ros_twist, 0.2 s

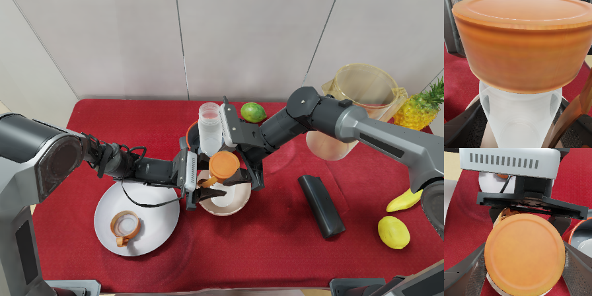R 269 -22 182, -11 64 -76, 98 18 1, 67. L 269 -14 112, 1 -95 -31, -100 -1 2, 62. Camera -2 -1 702, 53 -2 -85, -1 -100 2

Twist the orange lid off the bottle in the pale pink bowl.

right_twist: {linear: {x: 0.007, y: -0.001, z: 0.000}, angular: {x: 0.01, y: 0.02, z: 0.17}}
right_gripper: {position: 0.052}
left_twist: {linear: {x: 0.000, y: 0.000, z: 0.000}, angular: {x: 0.00, y: 0.00, z: 0.00}}
left_gripper: {position: 0.052}
